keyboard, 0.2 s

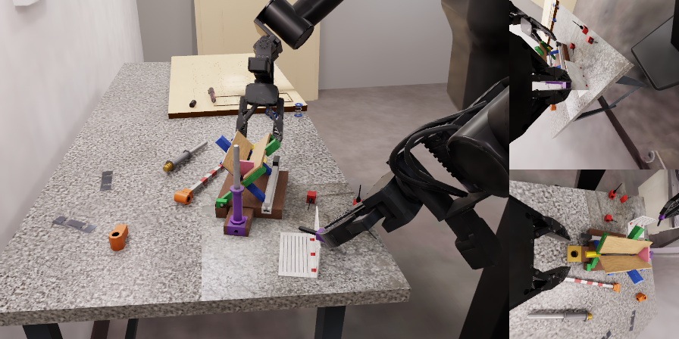R 10 457 932, -8 86 -50, -99 0 16, 66. L 123 407 527, -49 77 41, -59 5 -81, 16. Camera 499, 0 48 88, 100 0 0

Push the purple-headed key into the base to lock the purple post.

L> a22 f3 w1 i1 e8 x16
